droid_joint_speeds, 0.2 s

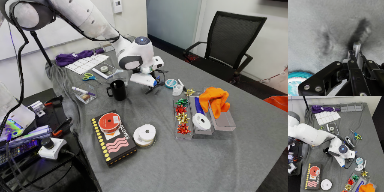R joints -25 51 12 -96 5 157 -50, 692 -149 19, 21 12 -97, -45 89 2, 11. Camera 261 -728 607, 40 62 -68, 81 -59 -6

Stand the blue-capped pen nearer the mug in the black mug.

[-0.05, -0.38, 0.03, -0.21, 0.03, -0.16, 0.01, 1.00]
